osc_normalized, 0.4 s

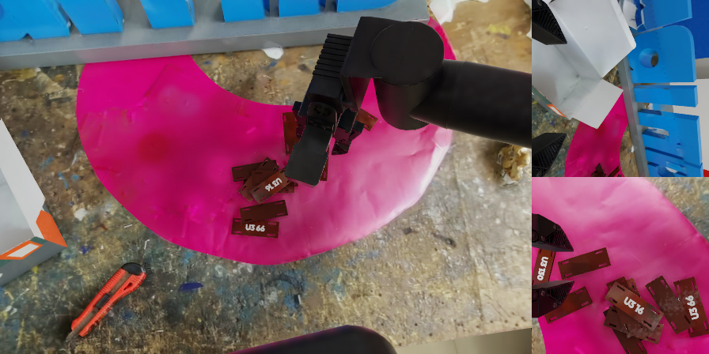R 439 -134 38, 3 -2 -100, 49 87 0, 38. L 262 446 297, 75 -31 -58, -38 -93 1, 103. Camera 148 -23 850, 29 -1 -96, -14 -99 -4

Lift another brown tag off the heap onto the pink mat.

[0.002, 0.001, 0.093, 0.016, 0.017, -0.473, 0.23, 0.000, 0.000, 0.000, 0.000, 0.000, 0.000, -1.00]
